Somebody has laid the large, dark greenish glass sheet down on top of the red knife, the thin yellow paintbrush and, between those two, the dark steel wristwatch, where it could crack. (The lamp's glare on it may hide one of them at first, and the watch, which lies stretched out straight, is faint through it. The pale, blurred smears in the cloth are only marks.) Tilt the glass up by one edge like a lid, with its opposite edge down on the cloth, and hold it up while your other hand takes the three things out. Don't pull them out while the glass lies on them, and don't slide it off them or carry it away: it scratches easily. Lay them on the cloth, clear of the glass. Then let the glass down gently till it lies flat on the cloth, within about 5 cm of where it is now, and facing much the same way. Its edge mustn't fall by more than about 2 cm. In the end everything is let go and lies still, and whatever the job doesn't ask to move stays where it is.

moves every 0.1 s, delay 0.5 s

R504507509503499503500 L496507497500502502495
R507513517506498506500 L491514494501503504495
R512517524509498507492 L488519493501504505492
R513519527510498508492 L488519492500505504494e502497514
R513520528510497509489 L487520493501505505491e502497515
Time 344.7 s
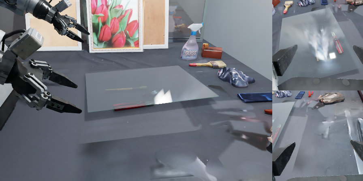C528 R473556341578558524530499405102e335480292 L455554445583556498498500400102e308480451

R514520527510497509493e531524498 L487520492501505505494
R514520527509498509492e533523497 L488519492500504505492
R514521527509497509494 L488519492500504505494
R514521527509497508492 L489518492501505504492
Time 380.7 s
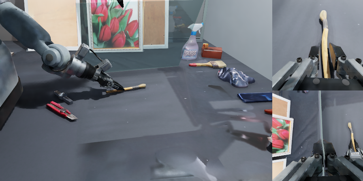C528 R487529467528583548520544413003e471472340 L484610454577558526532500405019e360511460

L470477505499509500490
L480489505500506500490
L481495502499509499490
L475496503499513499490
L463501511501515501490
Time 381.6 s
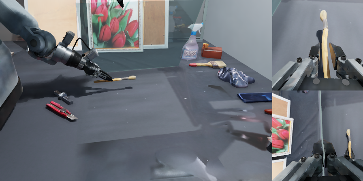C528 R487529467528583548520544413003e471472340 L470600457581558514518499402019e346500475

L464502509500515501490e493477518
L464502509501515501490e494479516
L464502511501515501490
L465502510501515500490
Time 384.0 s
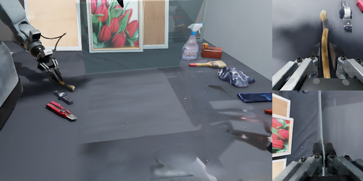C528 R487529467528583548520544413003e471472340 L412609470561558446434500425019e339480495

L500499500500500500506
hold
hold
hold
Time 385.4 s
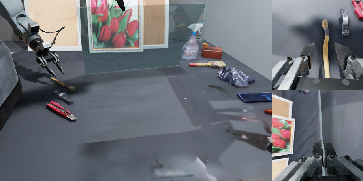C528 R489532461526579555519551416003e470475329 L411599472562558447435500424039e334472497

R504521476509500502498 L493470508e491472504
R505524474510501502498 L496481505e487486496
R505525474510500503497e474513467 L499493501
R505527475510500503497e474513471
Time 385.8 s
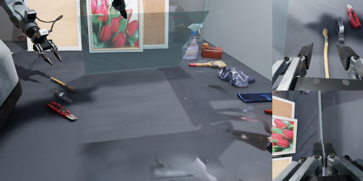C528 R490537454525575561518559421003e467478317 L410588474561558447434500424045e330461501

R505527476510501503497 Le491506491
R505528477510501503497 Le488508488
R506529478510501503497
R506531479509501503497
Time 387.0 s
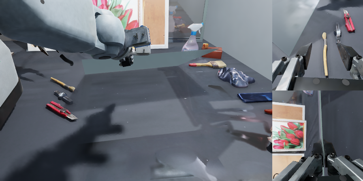C528 R496566428519548586513586450004e446488291 L407578477561558447434500425050e323454498

R501542486
R500542488
R500541489e492515522
R500538491e492515523 Le492510487
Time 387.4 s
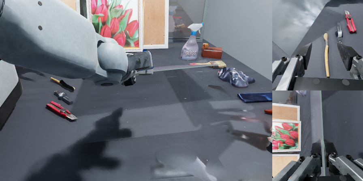C528 R497578423519547586512586450006e443492293 L408577477562558447435500424050e322455497

R501536492 Le491511485
R502530493
R501525493
R500522494
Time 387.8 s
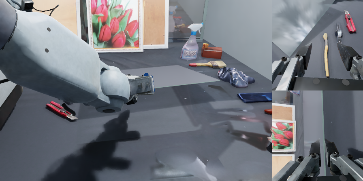C528 R499592418519547586513586450010e443496299 L408578477561558447435500424050e320457494

R500520495 Le494509488
R500513494498501501514 Le494510487
R500505494499501501509
R500501491500500500508
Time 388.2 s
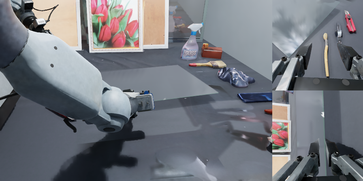C528 R499604417519547586513586450012e441501309 L408578477561558447435500424050e318459491

R501499490
R502500488 Le496509489
R502501487 Le495510488
R502504484
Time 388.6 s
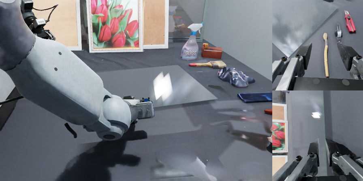C528 R499610416519548586512585449014e440503315 L408578477561558447435500424050e316461488

R502507480
R502495476498501501506
R501484472498501501506
R500474477499500500518 Le497509489
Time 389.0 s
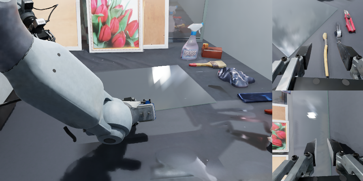C528 R500609413519547586513586451023e441502313 L408578477561558447434500425050e315462487

R496473488499499500515 Le496510489
R495475493500500501511e491491472
R496481493e490494478
R495492493
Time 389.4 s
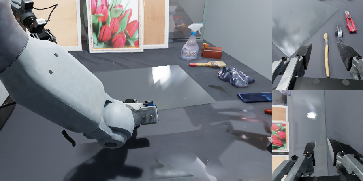C528 R501606406520548586512586450025e441500307 L408577477562558447435500424050e315463485

R495496493499500501509
R495497492498500501509 Le498508490
R496497492498500501507 Le498509490
R496497493
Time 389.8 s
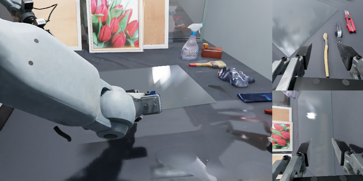C528 R502595402520547586513586450041e439495293 L408578477561558447435500424050e314465483

R497498493
R498499493
R498499493
R498499493 Le499508491
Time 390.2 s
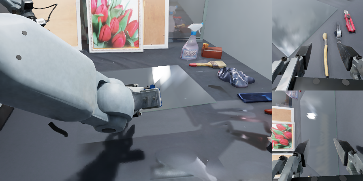C528 R501591401520547586512586450049e438494289 L408578477561558447434500425050e313466481

R499502494 Le499507492
R498505495
R498506495
R498506495
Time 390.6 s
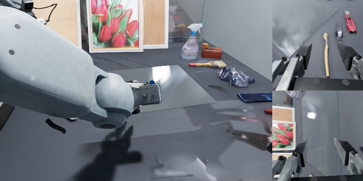C528 R501588400519547586512586450050e438492287 L408577477562558447435500424050e313466481

R498506495
R498506495
R498505496
R498504497
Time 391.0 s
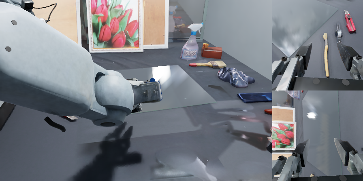C528 R501586399519547586513586450050e437491285 L408578477561558447434500424050e313468479

R498503498
R499503498
R499502499
hold
hold
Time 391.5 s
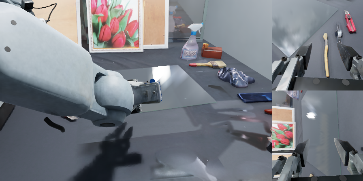C528 R501587399519548586512585449050e437491285 L408578477561558447435500424050e312468478

hold
hold
hold
hold
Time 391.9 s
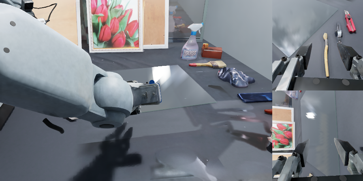C528 R500588398519549585512585449050e437491285 L408578477561558447435500424050e312468478

hold
hold
hold
hold
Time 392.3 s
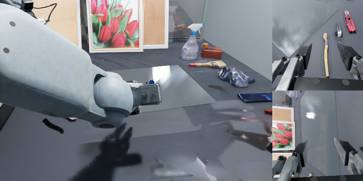C528 R500588398519549585512585449050e437491285 L408578477561558447434500424050e312468478

hold
hold
hold
hold
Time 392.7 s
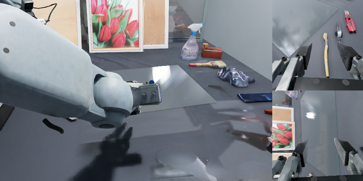C528 R500588398519549585512585449050e437491285 L408578477561558447434500424050e312468478

done
